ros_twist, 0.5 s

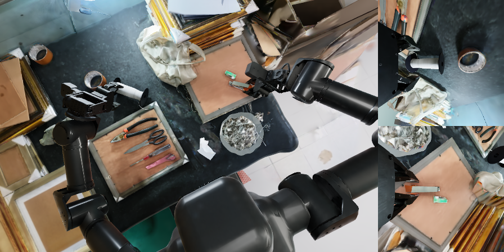R 385 -371 51, 31 30 -90, 70 -71 0, 31. L 575 145 114, 24 -46 -86, 60 -62 50, 71. Camera 225 -3 967, 13 -7 -99, -43 -90 0

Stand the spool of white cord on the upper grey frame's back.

right_twist: {linear: {x: -0.019, y: -0.017, z: 0.075}, angular: {x: 0.00, y: 0.00, z: 0.00}}
right_gripper: {position: 0.032}
left_twist: {linear: {x: 0.021, y: -0.037, z: -0.059}, angular: {x: 0.00, y: 0.00, z: 0.00}}
left_gripper: {position: 0.072}
